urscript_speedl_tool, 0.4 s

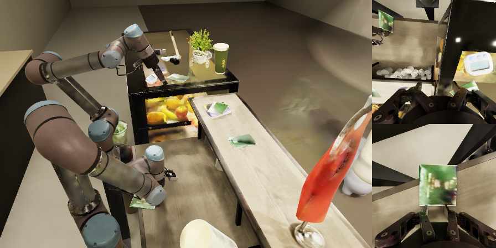R -124 1008 787, 1 100 0, 11 0 99, 50. L -112 595 1243, 45 88 13, -28 1 96, 88. Camera 1019, 0 58 82, 100 -1 0

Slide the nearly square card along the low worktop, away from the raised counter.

speedl(in_tool([0.012, -0.002, 0.002, 0.00, 0.00, 0.03]), a=5) # right
rq_move(111) # right
speedl(in_tool([0.000, 0.000, 0.000, 0.00, 0.00, 0.00]), a=5) # left
rq_move(0) # left
